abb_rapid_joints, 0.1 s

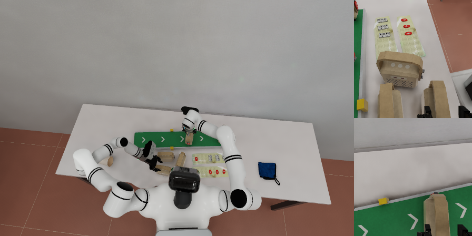R joints 95 97 -159 -47 91 65 68, 460 -49 182, 26 -5 -97, -19 -98 0, 45. L joints -36 -68 143 85 -116 -54 85, 247 141 143, -12 -56 -82, -98 18 2, 46. Camera -120 2 1398, 49 2 -87, 1 -100 -2
T_ROB_R: MoveAbsJ [95.3,97.0,-158.8,-46.8,90.7,64.5,68.3], vmax, fine, tool0;
T_ROB_R: g_MoveTo 45.5;
T_ROB_L: MoveAbsJ [-36.2,-68.2,143.1,84.6,-116.4,-53.6,85.3], vmax, fine, tool0;
T_ROB_L: g_MoveTo 46.0;

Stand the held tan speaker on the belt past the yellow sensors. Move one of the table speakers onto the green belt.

T_ROB_R: MoveAbsJ [94.3,98.7,-159.2,-44.4,90.1,63.2,67.0], vmax, fine, tool0;
T_ROB_R: g_MoveTo 46.4;
T_ROB_L: MoveAbsJ [-35.9,-70.7,143.7,83.5,-115.7,-52.5,85.8], vmax, fine, tool0;
T_ROB_L: g_MoveTo 46.3;
